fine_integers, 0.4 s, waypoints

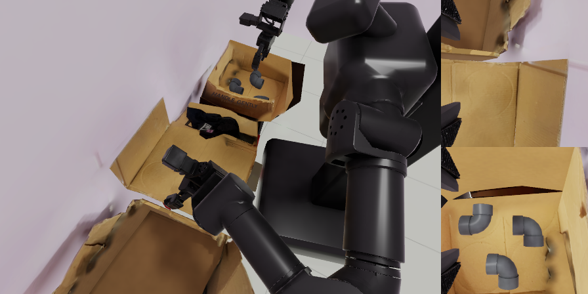R 248 -379 250, 11 5 -99, -29 -95 -8, 75. L 441 277 291, 64 -11 -76, -17 -99 0, 80. Camera 231 543 1031, 11 -51 -86, -98 -21 0
24790,-37893,24969,-30399,4520,-1573,7489,44144,27715,29076,28868,-2399,10541,7971

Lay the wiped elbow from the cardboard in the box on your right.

26537,-38628,28126,-30463,4465,-1772,7578,44143,27712,29078,28869,-2411,10548,7940
